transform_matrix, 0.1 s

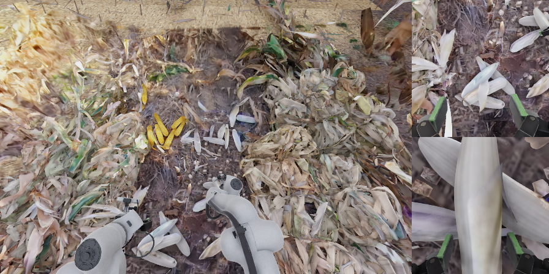R 657 -97 233, 20 16 -97, 62 -79 0, 78. L 346 296 682, 47 2 -88, 0 -100 -2, 90. Camera 146 -10 1547, 61 4 -79, 6 -100 0
right matrix: 0.761 0.618 0.199 0.657 0.598 -0.786 0.155 -0.097 0.252 0.001 -0.968 0.233; gripper: 0.078
left matrix: 0.881 0.002 0.472 0.346 -0.006 -1.000 0.015 0.296 0.472 -0.016 -0.881 0.682; gripper: 0.090

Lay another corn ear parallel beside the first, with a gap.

right matrix: 0.760 0.619 0.198 0.656 0.600 -0.785 0.156 -0.098 0.252 0.001 -0.968 0.235; gripper: 0.037
left gripper: 0.091
